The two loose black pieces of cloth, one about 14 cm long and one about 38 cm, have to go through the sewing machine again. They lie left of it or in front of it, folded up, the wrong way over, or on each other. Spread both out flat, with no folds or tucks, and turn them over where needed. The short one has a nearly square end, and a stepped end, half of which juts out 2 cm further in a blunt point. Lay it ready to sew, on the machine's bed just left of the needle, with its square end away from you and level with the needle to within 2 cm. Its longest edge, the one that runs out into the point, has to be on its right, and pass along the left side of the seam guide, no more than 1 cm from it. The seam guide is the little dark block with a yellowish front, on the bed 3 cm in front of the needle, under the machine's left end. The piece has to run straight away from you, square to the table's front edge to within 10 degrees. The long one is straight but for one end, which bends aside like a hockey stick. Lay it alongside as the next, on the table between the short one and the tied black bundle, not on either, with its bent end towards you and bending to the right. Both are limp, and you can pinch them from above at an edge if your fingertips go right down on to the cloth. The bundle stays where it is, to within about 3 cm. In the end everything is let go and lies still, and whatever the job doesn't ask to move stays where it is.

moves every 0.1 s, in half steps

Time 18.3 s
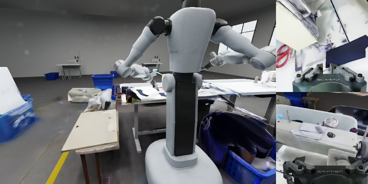C518 R659546556465559572589499545102e678505412 L560594559558572538502545411018e476522452

L384496508480478502500
L382500514480478502500
L392502526476468500500
L399502540472454501500
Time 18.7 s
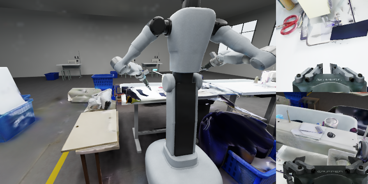C518 R659546556465559572589499545102e678505412 L538594562550579536521529407018e472518452

L413502548470450501505e516518526
L417502554470450499505e523522540
L415500560472448499506
L411502558472448499500
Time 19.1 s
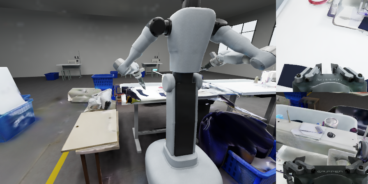C518 R659546556465559572589499545102e678505412 L521595572537586534555509417023e475521460

L435514543478460498500
L451528531484472500500
L476522512490486500500
L490508504
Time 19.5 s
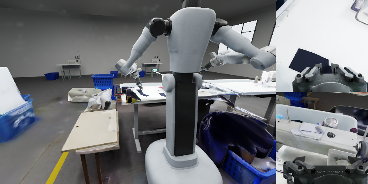C518 R659546556465559572589499545102e678505412 L513598578532589531568501427024e478522466

hold
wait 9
L498504500500502498500
L496510500
L494512498500502500500
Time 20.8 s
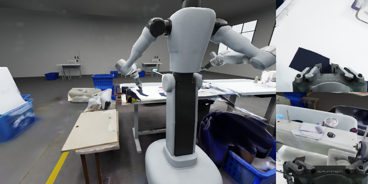C518 R659546556465559572589499545102e678505412 L513600578533589531567501426024e478522467

L498508498
L500506500
L498508500
L498508500
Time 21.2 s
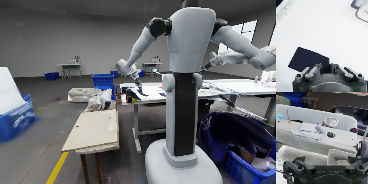C518 R659546556465559572589499545102e678505412 L513601577533589531567501425024e478523467

L498508500e514512500
L500508500e518514500
L502506500
L498508498
